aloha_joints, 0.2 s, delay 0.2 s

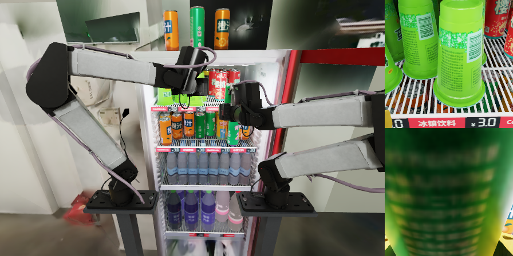R joints 37 38 19 6 32 7, 271 -133 223, 98 8 -18, 8 -100 -1, 54. L joints -59 66 53 -10 -56 -19, 281 28 314, 98 -2 -20, -2 -100 1, 80. Camera -413 -2 428, 92 3 -38, 3 -100 -1
[-1.030, 1.144, 0.931, -0.177, -0.970, -0.333, 0.85, 0.651, 0.662, 0.337, 0.112, 0.563, 0.122, 0.58]

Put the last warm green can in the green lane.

[-1.105, 1.197, 1.225, -0.491, -1.055, -0.405, 0.85, 0.735, 0.898, 0.215, 0.415, 0.685, 0.166, 0.15]
